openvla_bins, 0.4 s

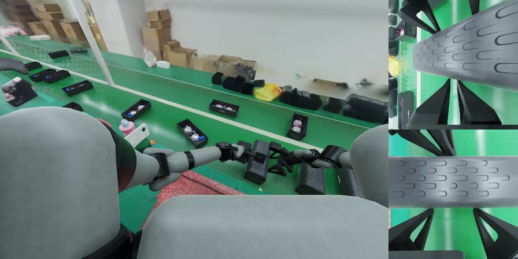R 391 176 668, -45 44 78, 48 -62 62, 84. L 286 138 698, 63 34 69, -38 92 -10, 13. Base. Camera 648, 1 -70 -71

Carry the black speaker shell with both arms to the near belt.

133 130 127 129 128 128 239 122 127 130 128 129 128 38 128 128 128
